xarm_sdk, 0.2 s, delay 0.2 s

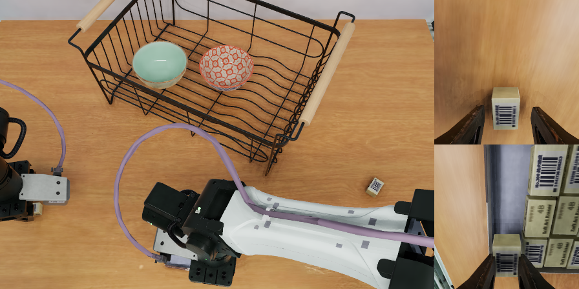R 153 -4 39, 1 2 -100, 99 -14 1, 19. L 257 347 23, -2 0 -100, -98 -17 2, 40. Camera 0 -9 721, 49 0 -87, 0 -100 0
right.set_servo_cartesian([152.6, -4.2, 39.0, 179.7, -1.1, 82.1])
right.set_gripper_position(175)
left.set_servo_cartesian([256.5, 346.9, 23.1, 178.7, 0.4, -80.1])
left.set_gripper_position(370)

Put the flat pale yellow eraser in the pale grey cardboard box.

right.set_servo_cartesian([154.3, -7.2, 36.9, 179.8, -0.4, 81.3])
right.set_gripper_position(110)
left.set_servo_cartesian([257.6, 348.0, 23.6, 178.9, 0.6, -80.0])
left.set_gripper_position(371)
